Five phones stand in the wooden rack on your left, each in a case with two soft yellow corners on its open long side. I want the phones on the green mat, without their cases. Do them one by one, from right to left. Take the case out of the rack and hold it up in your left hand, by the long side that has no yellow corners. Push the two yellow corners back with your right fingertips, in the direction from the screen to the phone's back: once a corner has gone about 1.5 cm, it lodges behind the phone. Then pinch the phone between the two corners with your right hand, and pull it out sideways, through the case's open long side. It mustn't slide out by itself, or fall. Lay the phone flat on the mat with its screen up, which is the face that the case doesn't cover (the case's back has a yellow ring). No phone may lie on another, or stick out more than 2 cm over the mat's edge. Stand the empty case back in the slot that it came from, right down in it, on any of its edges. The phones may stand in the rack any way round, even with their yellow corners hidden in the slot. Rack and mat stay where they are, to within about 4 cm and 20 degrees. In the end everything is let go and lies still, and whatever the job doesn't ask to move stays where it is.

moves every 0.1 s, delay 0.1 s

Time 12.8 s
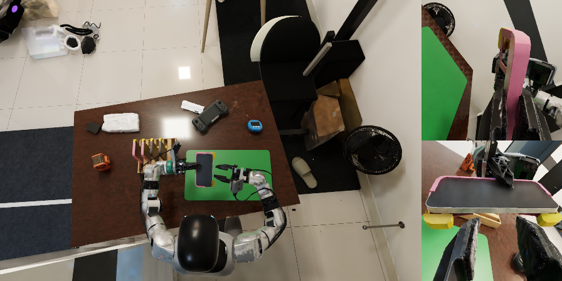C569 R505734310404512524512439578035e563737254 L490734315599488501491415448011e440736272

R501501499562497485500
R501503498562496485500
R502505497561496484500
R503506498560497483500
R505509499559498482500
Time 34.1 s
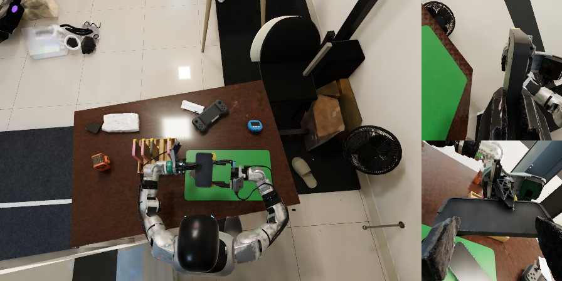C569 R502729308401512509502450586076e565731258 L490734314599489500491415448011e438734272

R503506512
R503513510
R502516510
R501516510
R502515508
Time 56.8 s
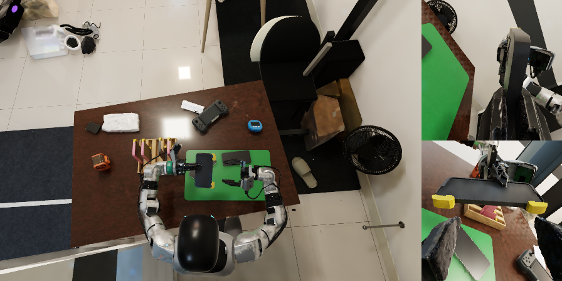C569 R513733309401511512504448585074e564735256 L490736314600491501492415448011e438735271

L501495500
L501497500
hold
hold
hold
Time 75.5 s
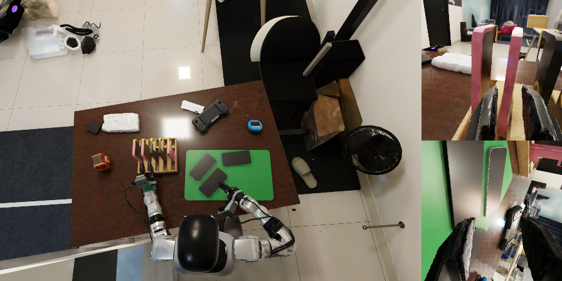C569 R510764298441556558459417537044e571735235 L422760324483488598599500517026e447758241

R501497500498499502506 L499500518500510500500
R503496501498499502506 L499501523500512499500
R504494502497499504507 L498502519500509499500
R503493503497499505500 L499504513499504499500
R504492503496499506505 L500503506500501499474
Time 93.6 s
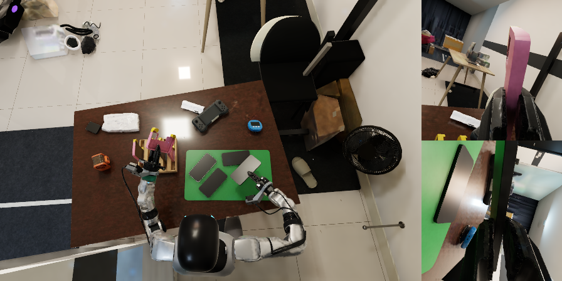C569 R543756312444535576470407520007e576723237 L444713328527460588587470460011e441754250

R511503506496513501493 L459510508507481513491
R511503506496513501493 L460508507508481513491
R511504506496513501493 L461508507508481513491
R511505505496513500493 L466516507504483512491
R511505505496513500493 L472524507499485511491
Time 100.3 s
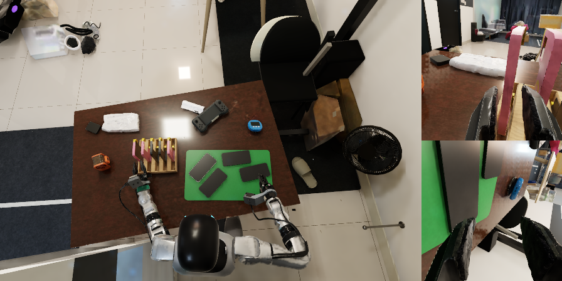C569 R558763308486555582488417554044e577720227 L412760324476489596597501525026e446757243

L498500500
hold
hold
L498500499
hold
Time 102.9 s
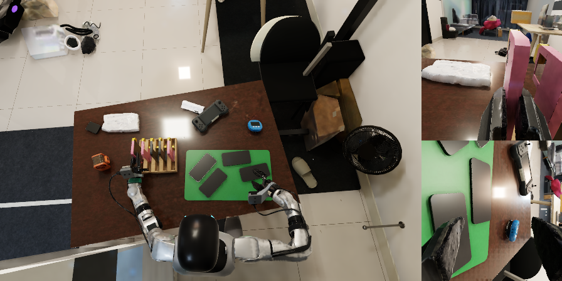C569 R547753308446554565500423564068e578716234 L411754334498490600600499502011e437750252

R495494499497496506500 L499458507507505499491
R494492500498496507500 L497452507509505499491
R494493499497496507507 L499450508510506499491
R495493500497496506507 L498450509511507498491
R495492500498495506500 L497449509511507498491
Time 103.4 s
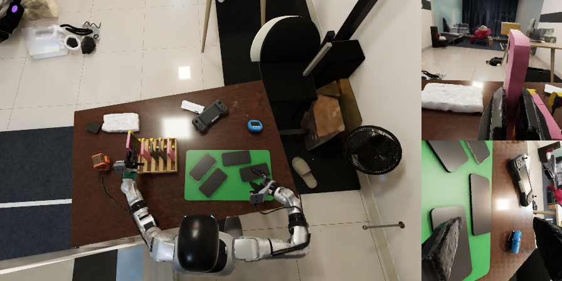C569 R545751308438552558502426568072e577718236 L411739337505482598600498494011e434747254

R497494500498497505500 L496466505508504498491
R496493500498497506500 L498468503506506498491
R494492500498496507500 L500461504507508498491
R494491500498496506500 L500459505508507498491
R493491500497495507500 L509470501503510496491
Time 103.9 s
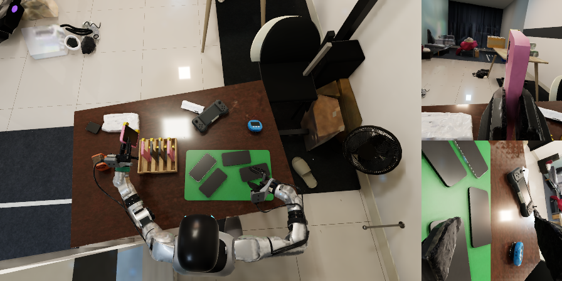C569 R542749308430549552503429570074e577720239 L410723341515473595599496484011e431741260

R491490500497494508500 L516479498498513494491
R489488501497494510500 L526482494495517493491
R488489500496494510500 L530485491493518493491
R485488501496493510500 L532490490491519493491
R483488501496493510500 L533489489491519493491
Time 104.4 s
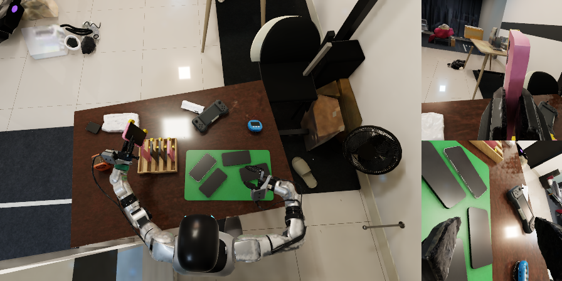C569 R537745308420542543505433574074e575722243 L418719340532480593592484465011e429738260

R482489501496493509500 L533490489491519493491
R482489501496494509500 L533491488491519492491
R482489501496494509500 L532492489491519492491
R481488501496493510500 L532490489492519492491
R480488501496493510500 L532489489492519492491
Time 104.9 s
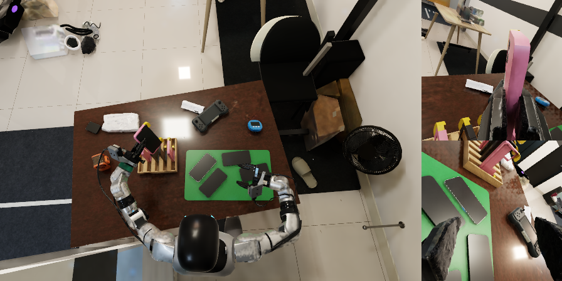C569 R528741308411532531505439579074e573725248 L431719337554491584577466447011e426735259

R481488502496494510500 L532490488491519492491
R481488501496494509500 L532491488490519492491
R481488501497493509500 L531492488490519491491
R482488501497493509500 L532495486490519491491
R484489502497494508500 L533498485490519491491
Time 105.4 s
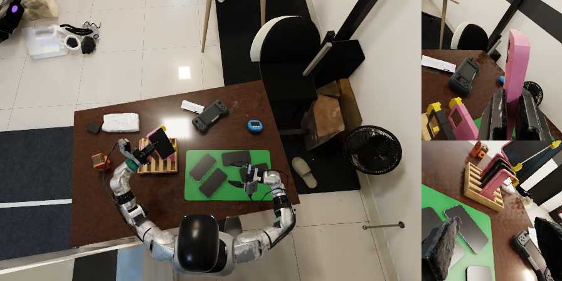C569 R519737308404520519505444583074e570728253 L445719334574498567557448436011e426731263

R487491502497495507500 L535502482491519492491
R489492501498496506500 L537504481492519492491
R493494501499498504500 L528500486496514493491
R496495501 L528500485496514493491
R496494501500498502500 L531501483495515493491
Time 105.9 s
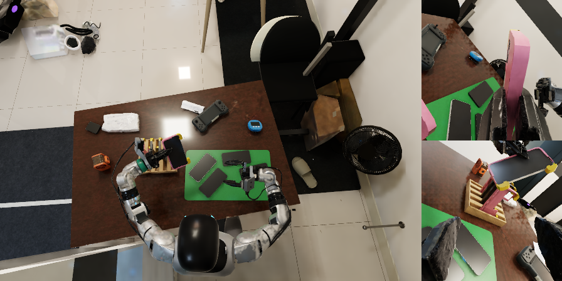C569 R514735308402513513504448585074e567730256 L459724329588500548536433435011e429732265

R496494501 L526498485497514494491
R497495501 L527499485496514494491
R499496501 L531501484495515493491
R499496501 L525500486496513493491
R499496501 L526499486496513493491
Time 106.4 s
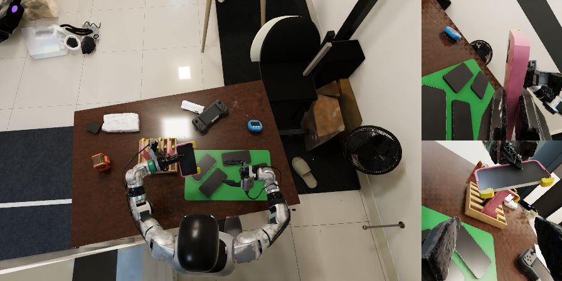C569 R513734309401512512504448586074e567730257 L472729323596499530519424437011e432734267

R499496501 L526499486495514492491
R499497500 L525499487495513493491
L521499489496511494491
L518498490497509495491
L516497492498508495491
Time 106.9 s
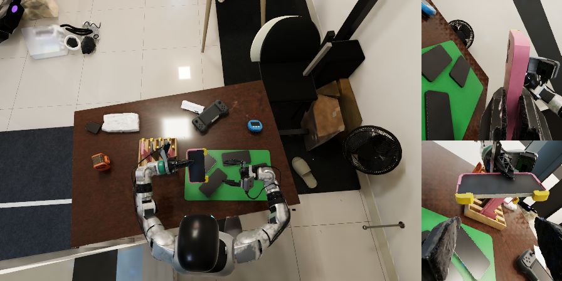C569 R513733309401512511504448585074e567730257 L482733318599495513504418443011e436735269

L513496493499507495491
L511495495499506495491
L508493496500504495491
L508492497501504495491
L508492497501504495491
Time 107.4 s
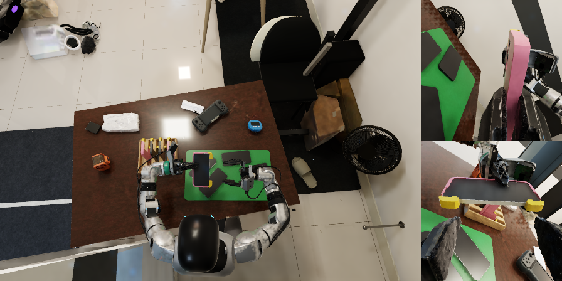C569 R513733309401511511504448585074e567730257 L487736315600493506497415447011e438736270

L508493497500504496491
L507493497500504496491
L505491498501503496491
L503491499501502496491
L502490499502501496491
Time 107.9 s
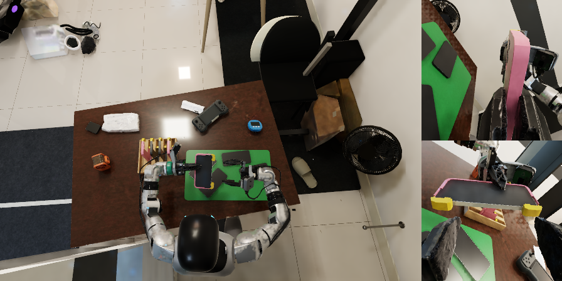C569 R513733309401511511504448585074e567730257 L490737314600492502494414449011e439736271

L502489500502501496491
L502489500503501496491
L502489500503501496491
L501491500502500497491
L500493500
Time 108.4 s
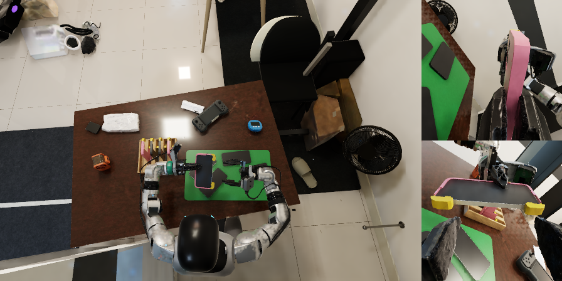C569 R513733309401511511504448585074e567730257 L490736314600491501492414449011e440736271

L500495499
hold
hold
hold
hold
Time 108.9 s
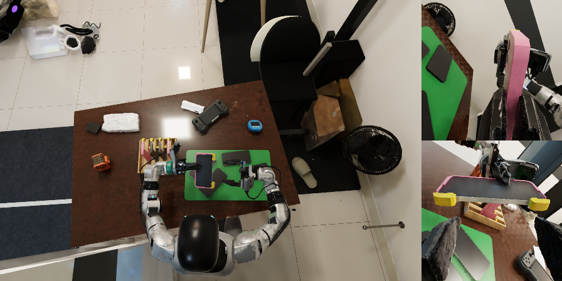C569 R513733309401511511504448585074e567730257 L490734314599489501491415448011e440736271

R488497492498500500500
R477495483497499500500
R474497479497498499500
R476501486
R478504492
R487509499
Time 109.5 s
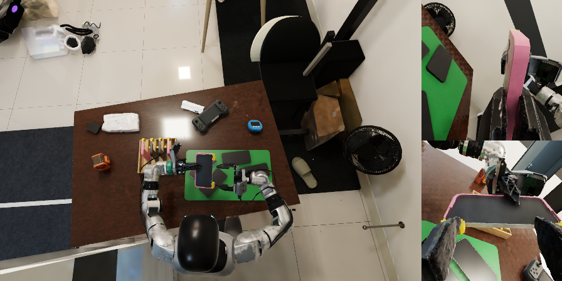C569 R504731304401511510503450586074e569729255 L490734314599489501491415448011e440736271

R494512503
R500516508
R502519509
R502518508
R502515507
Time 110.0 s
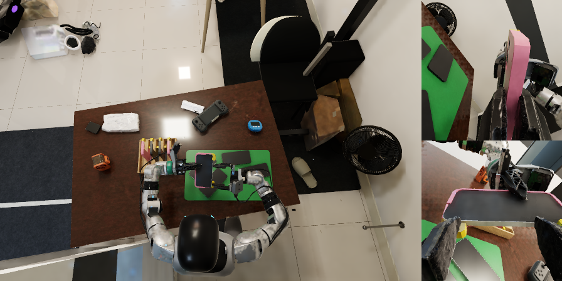C569 R502737306401511510504450587074e566732256 L490735314599489501492415448011e440736271

R500495494
R498476483
R497470496
R496471518
R499480527
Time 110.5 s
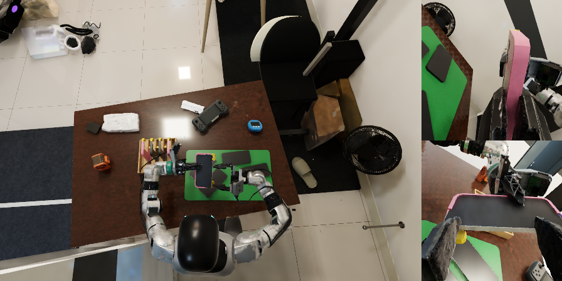C569 R502731305401513510502449586074e568729256 L490734314599489501491415448011e440736271

R504496520
R504507512
R503513511
R503516511
R503516510
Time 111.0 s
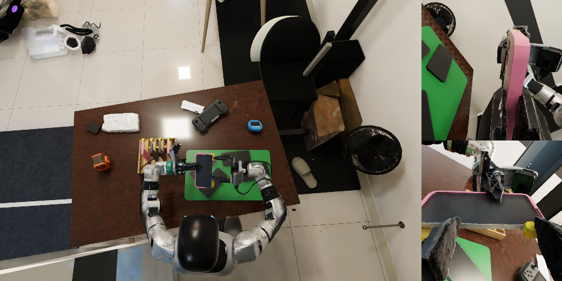C569 R502730313401511510503450587074e564730262 L490734314599489501491415448011e440736271

R503515508
R501507501
R500502496
R500500491500499499460
R499502490499499500460
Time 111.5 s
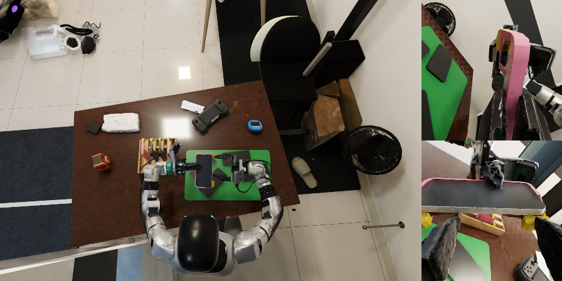C569 R504733314401511511504450587067e561731263 L490734314599489501491415448011e440736271

R499503490500499500475
R499503491500500500494
R500503491
R499502491
R499502494
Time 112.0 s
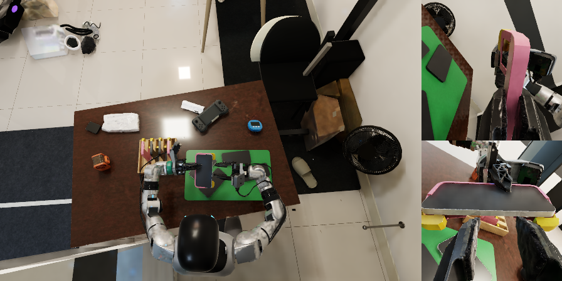C569 R504734311401511511504450587035e564731260 L490734314599489501491415448011e440736271

R499502497
R500502499
R500502499
R500502499
R500502499
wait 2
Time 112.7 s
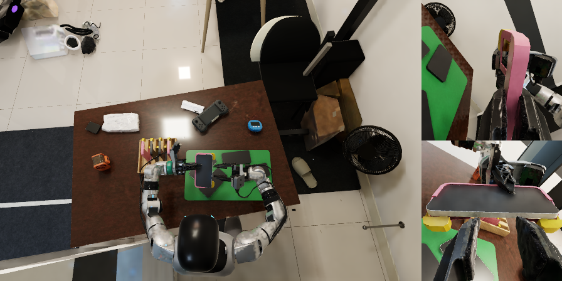C569 R504734310401512511504450587035e565731259 L490734314599489501491415448011e440736271

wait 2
R500500499500507500500
R500500499500515500500
R499499499523511496500
R498496501546503491500
R499496501560498488500
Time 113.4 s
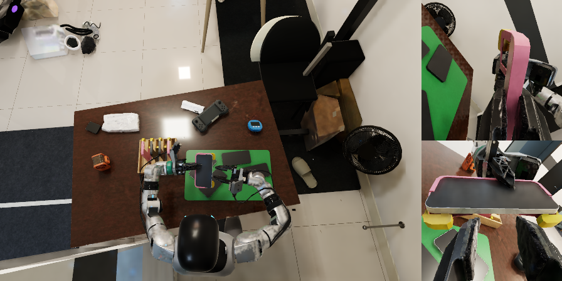C569 R504735309404512524512439578035e567731255 L490734314599489501491415448011e440736271

R501499500562497485500
R502500499562496484500
R503500500562496484500
R504501501562497484500e476521506
R505503503562499483500e485515499
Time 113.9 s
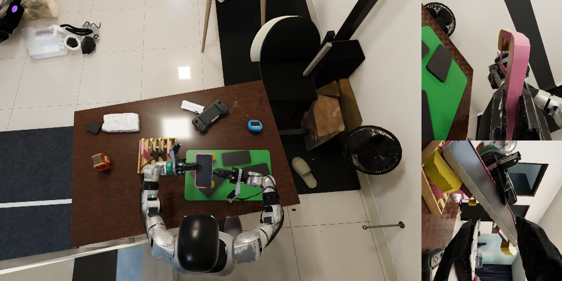C569 R502731306404505527494400495035e561737258 L490734314599489501491415448011e440736271

R499505505540493488500
R490505506520486492500
R483504503504487497500
R484508501499494499500
R489505499499498500484e503495502
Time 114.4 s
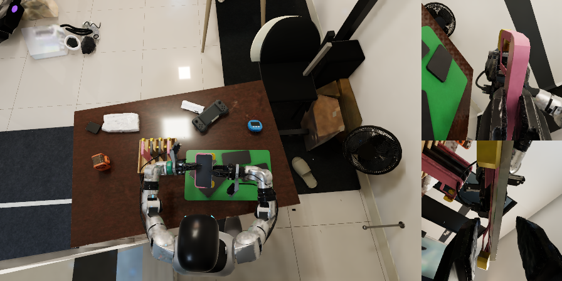C569 R499732305401505516487414451035e557736264 L490734314599489501491415448011e440736271

R493501500500499500484e507492501
R495498500500500501479
R495497499500499502486
R498498500501500501494
R498499500
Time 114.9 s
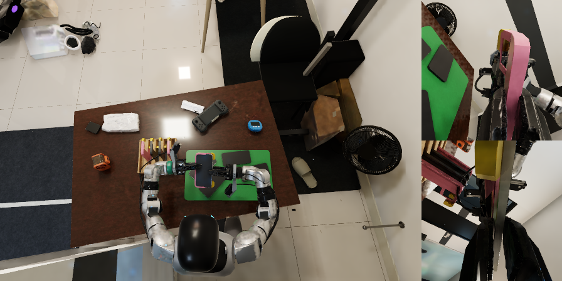C569 R497733305401505515488413451008e558735264 L490735314599489502492415448011e440736271

R498499500
hold
hold
hold
hold
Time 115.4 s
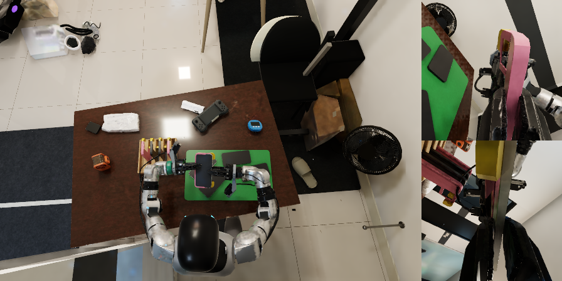C569 R496733305401505515488414451008e558735264 L490734314599489502492415448011e440736271

hold
R503500500
R506500500
R512499499
R517499499
R522500499e516486495
R525500499e517483494 Le496496500
R529499498 Le496496500
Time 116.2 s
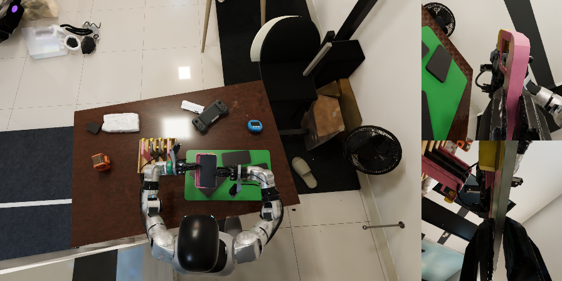C569 R502732304401506515488414450008e562732262 L490734314599489501491415448011e440736271

R531498498
R538498498499501500492
R542498498499501500492
R533499499500500500493e511480496
R519500499500501500493e508485496 L497500502501497501491
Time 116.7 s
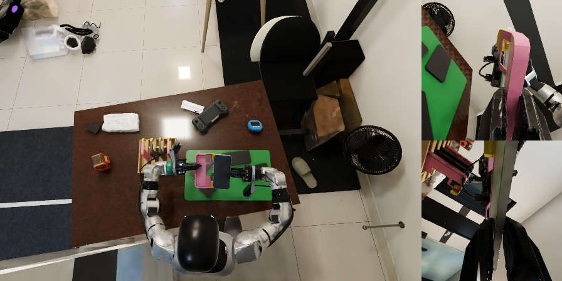C569 R517732303401507515487414451007e568725259 L490734314599488501490415448011e439736271

R509498498499502502493 L495501503502495502491
R508499497497505503493 L489497505506489502491
R511501498496508502493 L484494507508484502491
R515500498496511502493 L480490509510481502491
R516499498496512503493 L478487510512480503491
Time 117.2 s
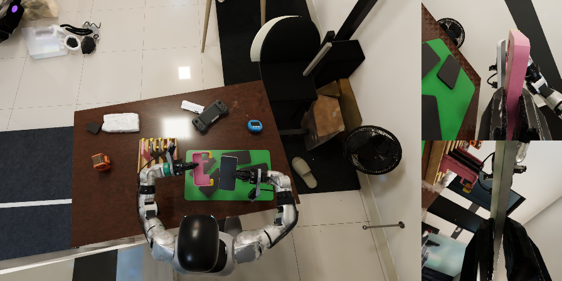C569 R523736302403509522482411458007e571723255 L486733316599490514499419442011e437739267

R517499498496512502493 L477487510512479503491
R516498499496513502493 L476488510512479503491
R516499499496513502493 L477488510512478503491
R514499499496513502493 L477489510512478503491
R513499499496513502493e506491482 L477489510511478503491
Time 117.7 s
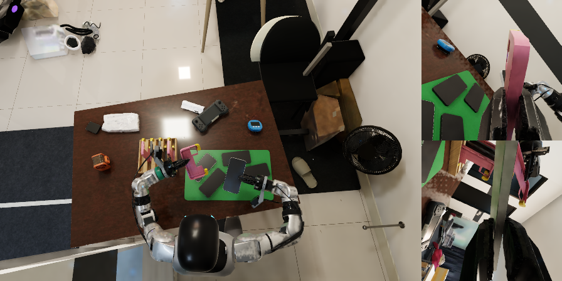C569 R530740301409514539474407472008e575722246 L476727319590489541522430432011e434744259

R511500499496513502493e506490482 L476489510511478503491
R510501499496513502493 L476490509511479503491
R509504498495513502493 L476491510511478504491
R510502499496513502493 L476493511510477505491
R511501500497513501493 L476493510510477504491
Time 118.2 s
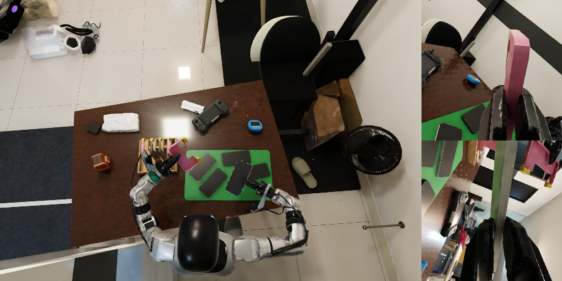C569 R534745299419519555470405489007e577719238 L466721323574482564546444431011e435748254

R511502500497513501493 L475493509510478504491
R511502500497513501493 L475494510510478504491e504507490
R511502500496513501493 L475494510510477505491
R511503500496513500493 L476494509509477505491
R511504500496513500493 L476495508509478505491
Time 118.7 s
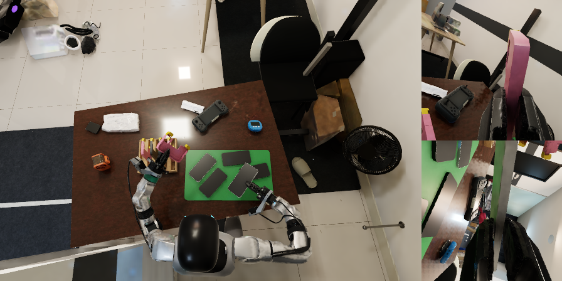C569 R539750298431526568469405505007e577717231 L455716326551471581568457441011e438752251

R510504499496513500493 L473496509509478505491
R510503499496512500493 L467499510509480506491
R509503499497511500493 L462503510507482508491
R508501501498509500493 L465505509505486507491
R507501500498508500493 L464504508505487507491
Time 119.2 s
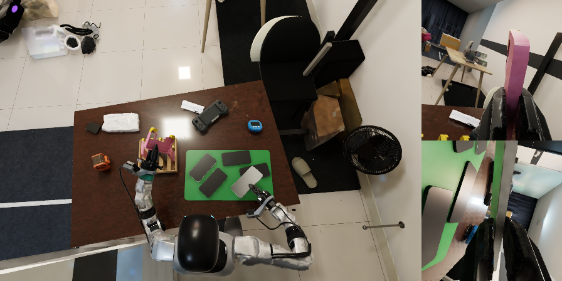C569 R544755297445533576470406520007e577716226 L442713329529461587585468457011e440753251

R507502499498508500493 L462504509505487508491
R507503499498508501493 L458505509505486509491
R505501500499506501493 L471506506503490507491
R505501499499506500493 L471506506503491506491
R506503498498507500493 L467505507504490507491
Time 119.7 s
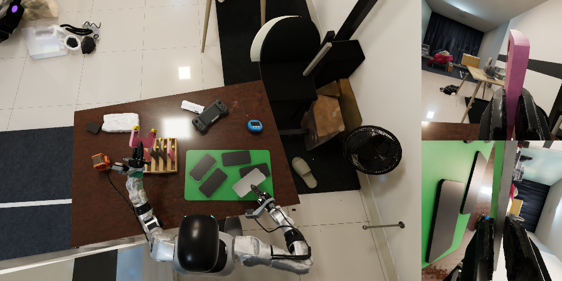C569 R546758297454538580473408528007e577716224 L427713332518454587593479469011e438750254

R507504498497508500493 L459505509505487509491
R505501499498505500493 L472507506502490507491
R506503498497507500493 L474516505499490507491
R508506497496509500493 L473522506497489509491
R507504498497508500493 L479518505497491508491
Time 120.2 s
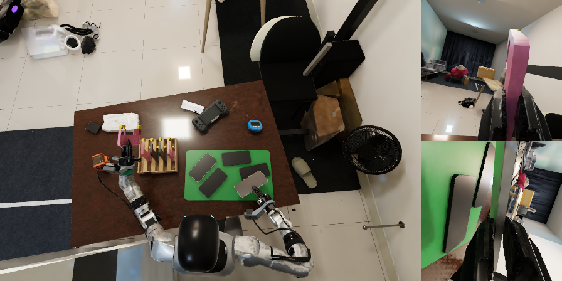C569 R549761296463543582476410536007e576716221 L413714334509450586598487482011e437747258

R507504498498507500493 L490527502492493507491
R507505497497508500493 L499536500487495506491
R507505496497508500493 L501535500487495506491
R506505496496508500493 L505536500487496506491
R507506496496508499493 L506539500486496506491
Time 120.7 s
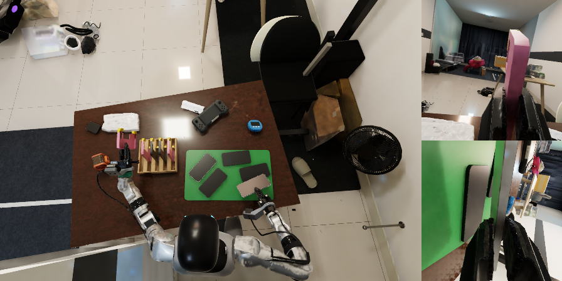C569 R552764295474549583481413545007e575717219 L408726334503461592599491494011e436747257

R507506496497508499493 L506538499486496506491
R506505496497507500493 L506533499488497506491
R504504496497505500493 L506529499489498505491
R503503497498504500493 L505526499490498504491
R502503497 L504522499491498504491
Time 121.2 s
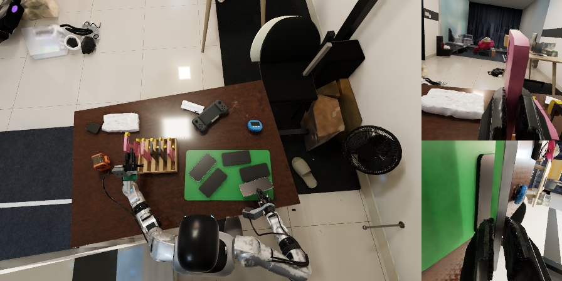C569 R555767294483553583486415551007e575718217 L409739334499475597600494499011e437750253

R501503497499502500493 L504519500493499504491
R501501498 L504515499494499504491
R501500498500501500493 L503515499494499503491
R500500498500501500493 L503513499495499503491
R501500498 L504513499495500503491
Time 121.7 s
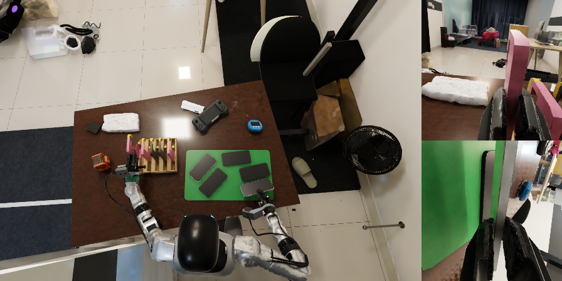C569 R556768293486555582488416554007e574718217 L410745334497483598600496502011e438751251

R501501498500501500493 L503514498495500504491
R501501498 L503514498495500503491
R500501498 L502511498496499503491
R500500498 L502508498496500503491
L502506499497500503491
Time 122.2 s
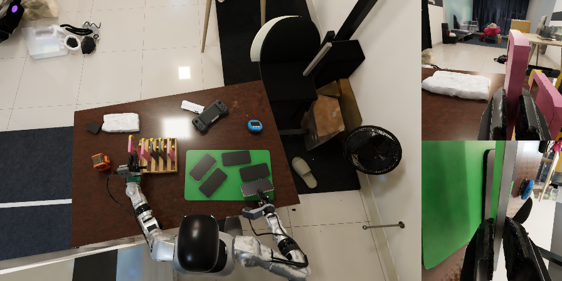C569 R557769293487556582490417555007e574719216 L411748333496486599600496503011e438751251

L503505499498500503491
L501504499498500503491
L502504499498500503491
R500498500 L501503499498501502491
R500498501
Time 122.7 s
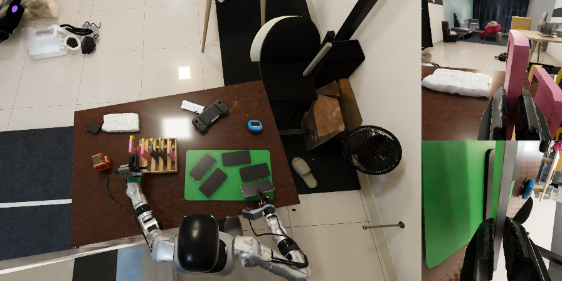C569 R557769293487556582490417555007e574719216 L411749333496488599600498503011e438752251

hold
hold
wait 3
R500506500 L499505500500499500491
R500513500 L499511500500498500491
R501518498 L499518500
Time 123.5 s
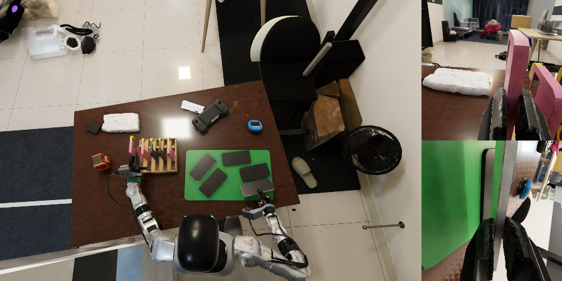C569 R557769294487554583489416553007e574719216 L411750333496489599600499504011e438751251

R501519496 L501520501
R500514496 L500520500
R500511497 L500519500
R500507497498501500514 L501515500
R500504498 L500510499
